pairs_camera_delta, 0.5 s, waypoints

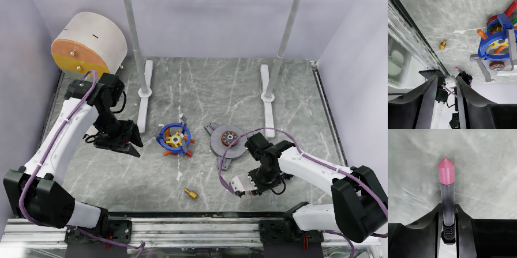R 250 194 982, -7 56 82, -41 -77 49, 16. L -170 59 824, 18 56 81, 22 -82 52, 29. Camera 954, 4 -51 -86

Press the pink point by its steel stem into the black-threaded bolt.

R: position x=-8 y=-13 z=+9 rotation rx=+3.8 ry=-2.6 rz=+0.8 grip=+26 | L: rotation rx=-0.1 ry=+0.0 rz=+0.0 grip=+1
